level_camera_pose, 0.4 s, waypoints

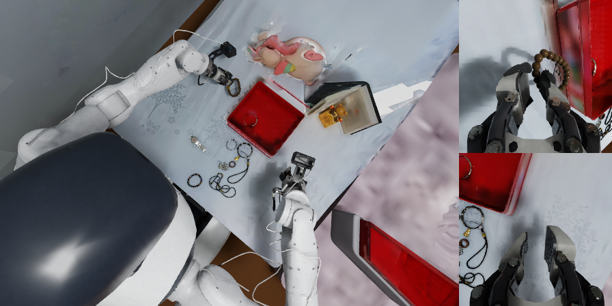R 231 947 57, 18 78 60, 94 5 -34, 22. L -2 1039 439, 61 79 -4, 53 -44 -72, 10. Camera 1102, 0 99 13, 100 0 0
R558737264518578560594505466022 L499760360561579496553456428010

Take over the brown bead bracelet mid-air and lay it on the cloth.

R563737257521579558594500466022 L498770366560580496555456429000
